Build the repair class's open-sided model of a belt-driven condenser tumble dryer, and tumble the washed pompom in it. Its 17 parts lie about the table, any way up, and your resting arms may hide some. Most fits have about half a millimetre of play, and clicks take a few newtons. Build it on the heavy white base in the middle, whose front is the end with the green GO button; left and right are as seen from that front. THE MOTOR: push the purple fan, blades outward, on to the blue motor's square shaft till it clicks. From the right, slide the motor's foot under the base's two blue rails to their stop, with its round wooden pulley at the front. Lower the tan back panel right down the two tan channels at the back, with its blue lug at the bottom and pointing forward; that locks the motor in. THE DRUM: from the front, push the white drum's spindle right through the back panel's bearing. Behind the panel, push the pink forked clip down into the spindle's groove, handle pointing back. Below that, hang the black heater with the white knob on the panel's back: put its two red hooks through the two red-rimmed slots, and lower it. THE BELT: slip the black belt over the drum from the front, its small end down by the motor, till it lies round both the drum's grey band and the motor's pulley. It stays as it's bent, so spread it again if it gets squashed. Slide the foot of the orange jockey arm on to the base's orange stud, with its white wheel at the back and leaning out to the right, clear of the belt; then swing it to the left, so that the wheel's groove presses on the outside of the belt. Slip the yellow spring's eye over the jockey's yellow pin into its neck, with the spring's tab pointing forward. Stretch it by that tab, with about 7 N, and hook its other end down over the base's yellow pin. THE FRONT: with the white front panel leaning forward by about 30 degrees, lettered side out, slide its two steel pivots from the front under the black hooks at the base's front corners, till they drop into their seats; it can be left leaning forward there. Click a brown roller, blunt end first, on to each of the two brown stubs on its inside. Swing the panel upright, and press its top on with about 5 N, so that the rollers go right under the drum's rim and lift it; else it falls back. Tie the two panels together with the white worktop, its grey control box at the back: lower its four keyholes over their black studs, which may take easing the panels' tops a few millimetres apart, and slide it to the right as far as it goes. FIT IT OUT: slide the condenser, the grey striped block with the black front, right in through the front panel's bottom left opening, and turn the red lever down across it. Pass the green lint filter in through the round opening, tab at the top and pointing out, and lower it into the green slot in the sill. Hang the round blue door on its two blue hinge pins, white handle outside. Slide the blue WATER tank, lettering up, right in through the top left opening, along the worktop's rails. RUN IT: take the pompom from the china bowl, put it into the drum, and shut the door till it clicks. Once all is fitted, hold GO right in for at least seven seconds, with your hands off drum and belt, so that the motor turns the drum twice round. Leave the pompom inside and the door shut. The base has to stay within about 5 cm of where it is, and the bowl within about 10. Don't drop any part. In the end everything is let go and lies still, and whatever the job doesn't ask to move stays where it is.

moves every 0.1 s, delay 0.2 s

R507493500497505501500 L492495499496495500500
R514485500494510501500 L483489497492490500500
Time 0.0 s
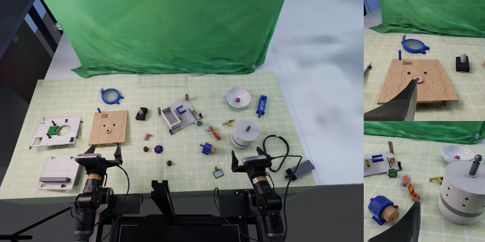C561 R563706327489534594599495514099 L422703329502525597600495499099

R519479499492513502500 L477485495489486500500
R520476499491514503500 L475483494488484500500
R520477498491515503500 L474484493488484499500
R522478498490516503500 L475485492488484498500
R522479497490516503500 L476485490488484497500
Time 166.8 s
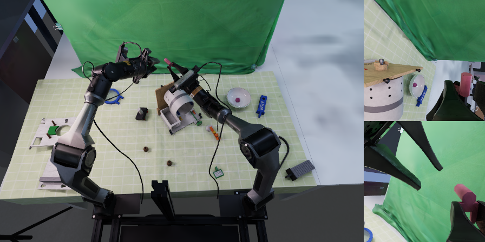C561 R487658398434479572574470560019 L475653394560548564542413525028

L508493500500504497500
L506495500500503498500
L504497501
L503498501
L502498502
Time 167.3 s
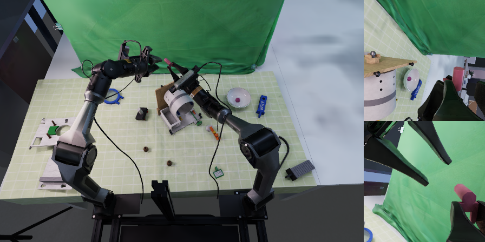C561 R487658398434479572574470560019 L477651393564546562539412526028

L502498501
L502498501
L501499500
L501499500
hold
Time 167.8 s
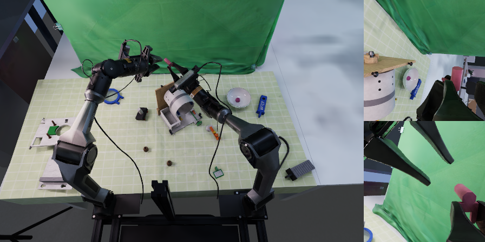C561 R487658398434479572574470560019 L477651394564546561539411525028

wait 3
L506503505
L510505510
L509505510
L510505510501500500500
L510503510
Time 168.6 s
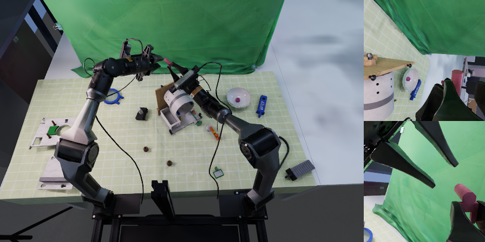C561 R487658398434479572574470560019 L479652396565546561540412525028

L509501510
L508501508
L506501507
L506501507
L505500505
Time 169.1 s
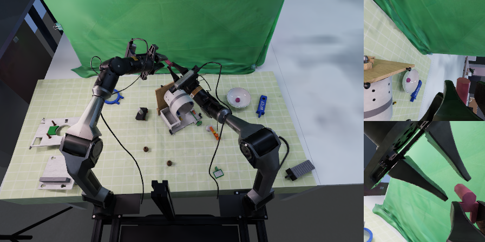C561 R487658398434479572574470560019 L482654399565546560540412524028

L506500505
L506500506
L505500505
L503499504
L502498502
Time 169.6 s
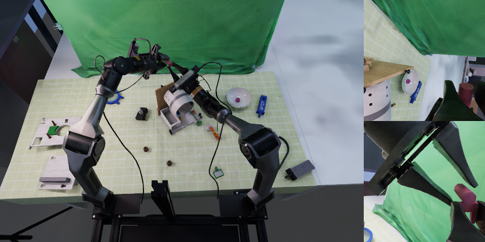C561 R487658398434479572574470560019 L484656401565546560540412524028

L501497502
L501497502
L501497501
L501498501
hold
hold
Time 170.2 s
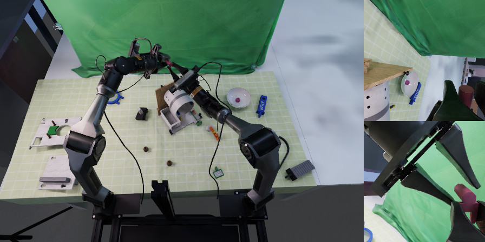C561 R487658398434479572574470560019 L484655401565546561540411524028

hold
hold
L500500500500500500479
L500500500500500500479
L500500500500500500491
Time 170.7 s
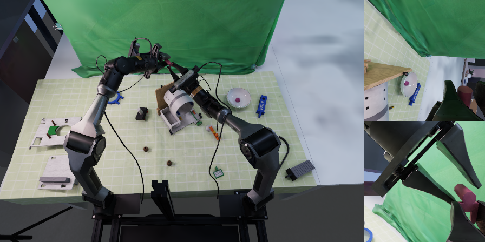C561 R487658398434479572574470560019 L484655402564545562540411524016

L500500500500500500494
L500500500500500500494
L500500500500500500494
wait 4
R500500500500500499514
R500500500500500500511
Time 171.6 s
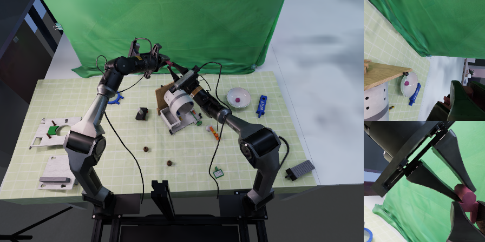C561 R487658398434479572574470560019 L484655402564546562540411524013

R499500500500500500507
hold
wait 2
R505502494
R510504490
R512503487
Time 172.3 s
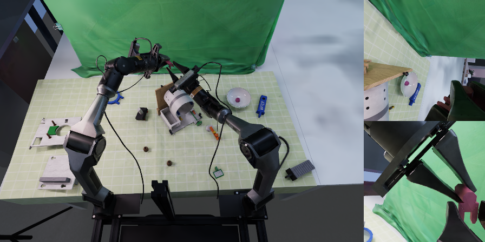C561 R487659397433480572574470560029 L484655402564546562540411524013

R509495489
R508493490
R509492491
R510492491
R510492492
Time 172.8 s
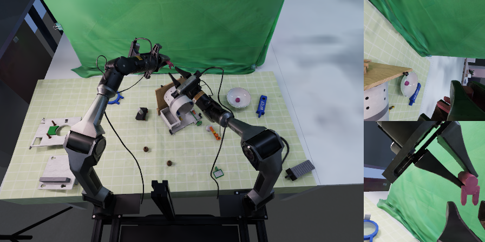C561 R489662393433482572573471561029 L484655402564546562540411524013

R510493492
R510493492
R509493494
R508492496
R506491497
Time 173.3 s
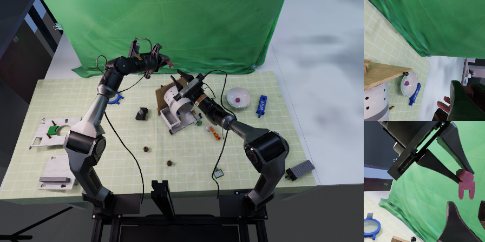C561 R492663391433481572573471561029 L484655402564546562540411524013

R505491498
R504491498
R504491498
R504493499
R503495500
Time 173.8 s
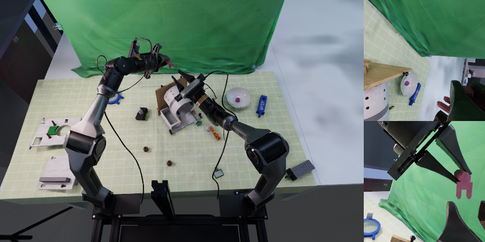C561 R492661390433480572574471561029 L484655402564546562540411524013

R501498500
hold
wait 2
R502501497 L500507505498501502490
R504502495 L499514510496502503490
R511502494498502499500 L497527515493504506490
